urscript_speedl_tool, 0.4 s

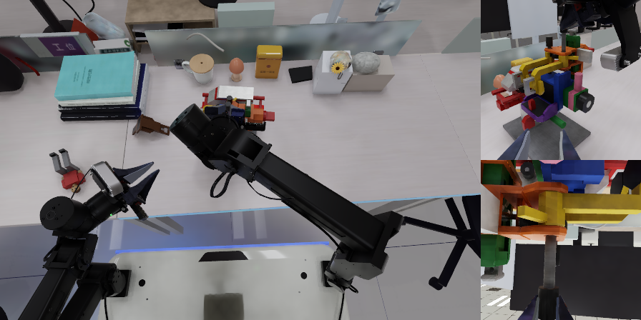R -23 489 338, 6 50 86, -100 0 7, 14. L -198 544 205, 74 -1 67, 67 1 -74, 22. Camera 793, 1 92 39, 100 -1 0

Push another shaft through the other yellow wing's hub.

speedl(in_tool([0.025, 0.000, 0.014, 0.00, 0.00, 0.00]), a=5) # right
rq_move(255) # right
speedl(in_tool([0.000, 0.000, 0.000, 0.00, 0.00, 0.00]), a=5) # left
rq_move(190) # left
